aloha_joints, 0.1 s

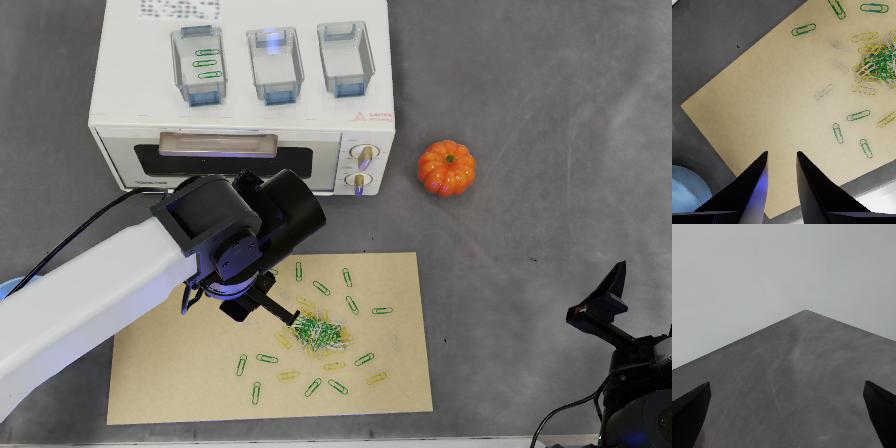R joints -35 2 10 -10 -12 18, 210 -403 197, 91 -40 -7, -41 -86 -30, 88. L joints -52 100 94 -82 -12 -17, 230 69 164, 18 10 -98, -57 -80 -19, 16. Camera -5 2 857, 41 -8 -91, -3 -100 7
[-0.916, 1.749, 1.647, -1.428, -0.214, -0.293, 0.18, -0.615, 0.043, 0.180, -0.180, -0.208, 0.320, 1.00]

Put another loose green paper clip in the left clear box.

[-0.943, 1.725, 1.404, -1.251, -0.081, -0.567, 0.20, -0.615, 0.043, 0.180, -0.180, -0.208, 0.320, 1.00]
